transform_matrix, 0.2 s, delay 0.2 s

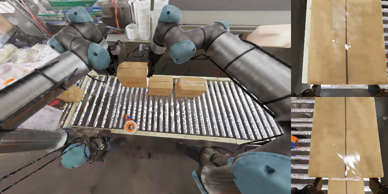R 531 52 286, 0 26 -97, 100 0 0, 88. L 531 268 281, -1 -16 -99, -100 0 1, 88. Camera 148 27 740, 39 6 -92, 8 -100 -4
right matrix: -0.005 1.000 0.000 0.531 0.966 0.005 0.257 0.052 0.257 0.001 -0.966 0.286; gripper: 0.088
left matrix: 0.004 -1.000 -0.006 0.531 -0.988 -0.003 -0.157 0.268 0.157 0.007 -0.988 0.281; gripper: 0.088

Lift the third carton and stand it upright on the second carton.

right matrix: -0.009 1.000 0.001 0.528 0.963 0.009 0.271 0.027 0.271 0.004 -0.963 0.296
left matrix: -0.004 -1.000 0.000 0.530 -0.986 0.004 -0.169 0.228 0.169 -0.001 -0.986 0.294
